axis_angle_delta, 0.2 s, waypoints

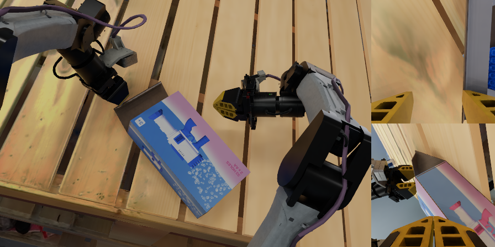R 422 -182 95, 3 86 -51, -32 -48 -82, 0. L 404 57 32, -2 -57 -82, -51 -70 50, 46. Camera 1 -5 709, 49 -15 -86, 16 -95 26

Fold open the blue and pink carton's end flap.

right position: 0.0 -0.3 0.3; rotation: 0.91 0.40 -0.15 2.7
left position: -1.5 0.6 1.1; rotation: -0.82 0.51 -0.26 1.8; gripper: 4.5
